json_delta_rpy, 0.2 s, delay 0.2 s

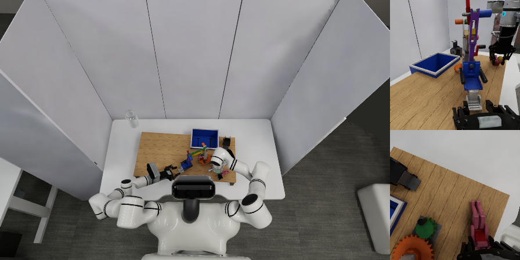R 289 -160 121, 5 -10 -99, -93 -38 -1, 32. L 310 100 129, 42 -79 -45, -88 -47 0, 41. Camera -162 13 1510, 48 -2 -87, -1 -100 2

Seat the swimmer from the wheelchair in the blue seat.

{"right": {"position": {"x": -0.5, "y": -1.3, "z": 12.0}, "rotation": {"roll": 0.0, "pitch": 0.1, "yaw": 0.9}, "grip": 0.00}}
